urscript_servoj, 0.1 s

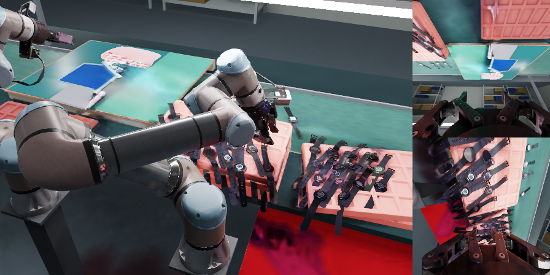R joints 47 -138 139 -119 -93 57, 291 -421 278, 30 -38 -88, 92 -11 36, 40. L joints 55 -146 134 -130 -62 -19, 374 361 442, 85 -2 -53, 2 100 -1, 87. Camera -601 -525 940, 75 27 -61, 34 -94 0
servoj([0.8166, -2.4144, 2.4279, -2.0836, -1.6282, 0.9929]) # right
rq_move(138) # right
servoj([0.9678, -2.5547, 2.3415, -2.2727, -1.0862, -0.3386]) # left
rq_move(0) # left

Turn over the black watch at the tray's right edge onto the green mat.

servoj([0.6973, -2.2684, 2.4127, -1.9217, -1.6361, 1.4704]) # right
rq_move(137) # right
